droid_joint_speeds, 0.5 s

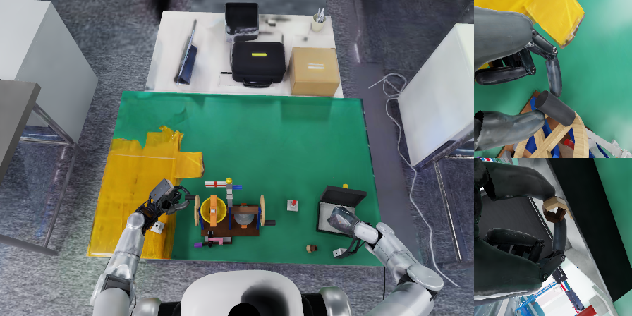R joints -36 -54 72 -63 75 -26 -15, 379 -419 16, 51 -24 -83, 41 91 -1, 19, tips 66 134 62, 40 129 141, 26 99 68, 2 107 71, -20 113 68. L joints -26 20 -23 -62 20 -29 3, 452 182 145, -4 -98 -20, -100 3 9, 20, tips 48 -127 83, 7 -127 145, -8 -97 68, -29 -99 69, -49 -98 67. Camera 79 14 1326, 41 -2 -91, -3 -100 1

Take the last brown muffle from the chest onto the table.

[0.08, -0.17, -0.11, -0.57, -0.56, 0.44, 0.09, 1.00, 0.000, 0.000, 0.000, 0.000, 0.000, 0.000, 0.000, 0.000, 0.000, 0.000, 0.000, 0.000, 0.000, 0.000, 0.000, 0.00, 0.00, 0.00, 0.00, 0.00, 0.00, 0.00, 1.00, 0.000, 0.000, 0.000, 0.000, 0.000, 0.000, 0.000, 0.000, 0.000, 0.000, 0.000, 0.000, 0.000, 0.000, 0.000]
